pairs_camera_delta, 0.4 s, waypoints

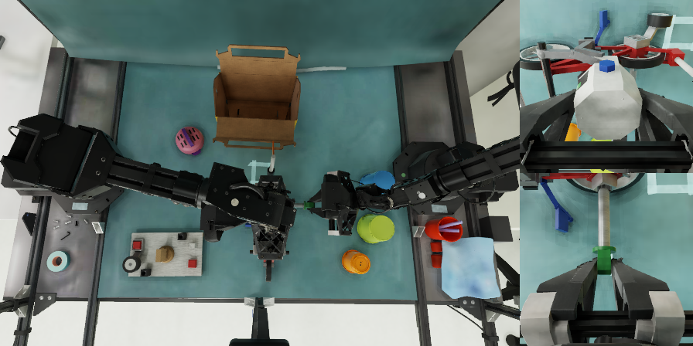R 141 84 730, -62 15 77, 4 -98 22, 11. L 22 99 596, 1 22 98, 2 -98 22, 58. Camera 784, 0 -21 -98

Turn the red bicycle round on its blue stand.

R: position x=-14 y=-1 z=-1 rotation rx=+0.0 ry=+0.2 rz=+0.1 grip=-11 | L: grip=-41
